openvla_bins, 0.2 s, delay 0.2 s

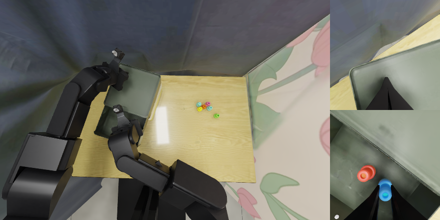R -148 64 563, -10 -19 98, 95 -32 3, 18. L -167 -155 554, 36 -36 86, 80 59 -8, 0. Base. Camera 752, -1 -14 -99

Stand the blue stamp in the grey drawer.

130 128 129 129 130 129 10 128 128 128 128 128 128 0 128 128 128
